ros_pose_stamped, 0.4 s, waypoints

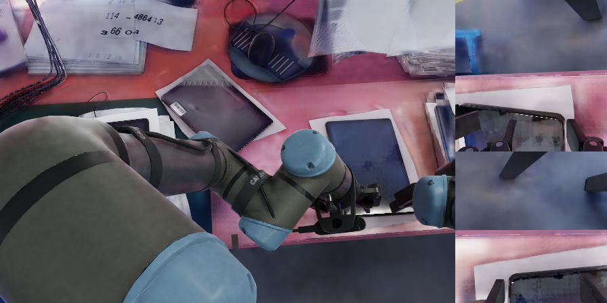R 295 -379 23, -4 33 -94, -12 94 33, 74. L 291 -262 29, -2 -47 -88, 4 88 -47, 51. Camera 19 11 826, 46 -1 -89, -2 -100 0
right_pose: {position: {x: 0.2948, y: -0.3791, z: 0.0233}, orientation: {x: 0.062, y: -0.984, z: -0.169, w: 0.010}}
right_gripper: {position: 0.0739}
left_pose: {position: {x: 0.2912, y: -0.2616, z: 0.0289}, orientation: {x: -0.020, y: -0.969, z: 0.245, w: 0.005}}
left_gripper: {position: 0.0513}

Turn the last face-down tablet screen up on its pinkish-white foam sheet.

right_pose: {position: {x: 0.2945, y: -0.3757, z: 0.0231}, orientation: {x: 0.061, y: -0.984, z: -0.169, w: 0.010}}
right_gripper: {position: 0.0734}
left_pose: {position: {x: 0.2911, y: -0.2644, z: 0.0291}, orientation: {x: -0.019, y: -0.969, z: 0.245, w: 0.004}}
left_gripper: {position: 0.0511}
